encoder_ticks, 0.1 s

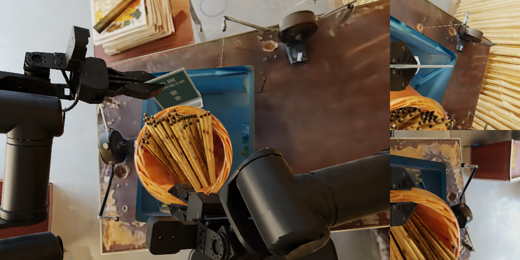R joints -66 -24 68 -126 -102 67 -45, 322 137 231, 30 59 -75, 95 -27 17, 16. L joints -68 36 -46 -65 17 36 -86, 578 140 265, 0 -75 -66, -97 -16 17, 4. Camera 298 -46 870, 25 17 -95, -13 -97 -21
1291,1770,2826,610,888,2805,1533,16,1272,2455,1524,1305,2238,2460,1074,4

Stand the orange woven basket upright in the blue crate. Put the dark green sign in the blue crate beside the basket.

1336,1768,2854,594,948,2790,1551,0,1299,2435,1512,1328,2226,2412,1076,0
